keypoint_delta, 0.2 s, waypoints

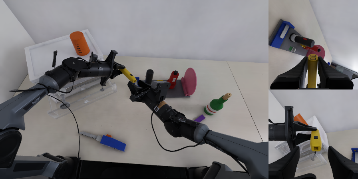R 9 448 307, -60 8 79, 69 55 47, 55. L -58 454 392, 69 55 48, 39 -83 39, 20. Camera 709, 1 85 53, 100 -1 0

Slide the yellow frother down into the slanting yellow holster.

R497500507497498497503502501 L500500500492518491507485507
